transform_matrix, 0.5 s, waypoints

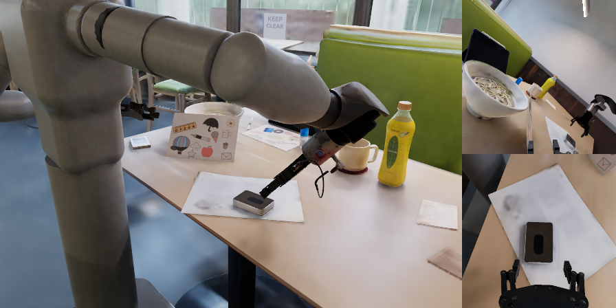R 305 -335 75, -13 63 -77, 98 22 1, 71. L 295 207 121, 63 -78 0, -57 -46 68, 31. Camera -290 -893 511, 58 70 -40, 77 -64 0
right matrix: -0.176 0.976 -0.131 0.305 0.749 0.219 0.626 -0.335 0.639 0.012 -0.769 0.075; gripper: 0.071
left matrix: 0.530 -0.571 0.627 0.295 0.423 -0.463 -0.779 0.207 0.735 0.678 -0.004 0.121; gripper: 0.031

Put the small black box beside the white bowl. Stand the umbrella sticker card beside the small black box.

right matrix: -0.171 0.976 -0.137 0.295 0.746 0.219 0.629 -0.333 0.644 0.005 -0.765 0.073
left matrix: 0.537 -0.569 0.623 0.293 0.416 -0.464 -0.782 0.207 0.734 0.679 -0.013 0.119; gripper: 0.030
